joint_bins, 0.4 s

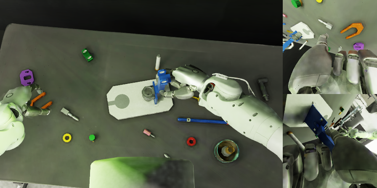R joints 71 -44 -7 77 -71 -4 20, 480 -64 109, -12 72 -69, -99 -17 -1, 24, tips -49 -75 198, -48 -107 197, -29 -73 101, -9 -77 96, 10 -85 87. L joints 128 -68 -70 105 -62 -14 -24, 428 338 96, 6 -25 -97, 86 51 -8, 64, tips -53 59 199, -52 135 198, -23 80 98, -2 81 92, 15 86 84. Camera 175 2 1053, 28 0 -96, 0 -100 0

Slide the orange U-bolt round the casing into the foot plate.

128 128 128 128 128 128 128 0 128 128 128 128 128 128 128 128 128 128 128 128 128 128 128 92 134 136 99 141 100 139 180 128 128 128 128 128 128 128 128 128 128 128 128 128 128 128
